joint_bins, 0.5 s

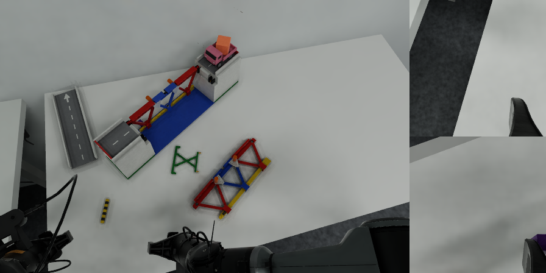R joints 77 111 -67 -36 31 -61, 169 109 63, 35 31 -88, 19 90 39, 13. L joints 20 62 -33 -6 40 8, 224 362 127, 39 11 -91, 27 -96 0, 33. Camera 98 54 740, 41 -11 -90, -26 -97 0

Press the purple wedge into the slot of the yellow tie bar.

125 114 147 188 100 134 0 128 128 128 128 128 128 84
